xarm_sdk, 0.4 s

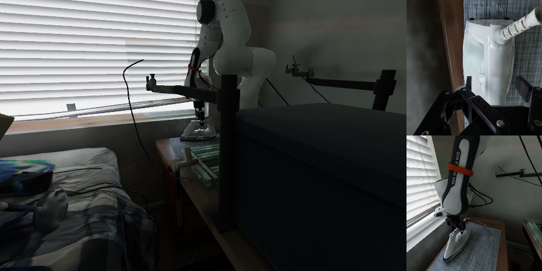R 538 -44 109, -1 -8 -100, -99 13 0, 70. Camera -696 491 468, 87 -39 -31, -41 -91 0
arm.set_servo_cartesian([538.4, -44.4, 108.8, 179.9, -4.9, -97.6])
arm.set_gripper_position(681)

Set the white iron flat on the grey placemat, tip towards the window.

arm.set_servo_cartesian([537.9, -42.4, 109.7, 179.8, -5.2, -97.6])
arm.set_gripper_position(685)
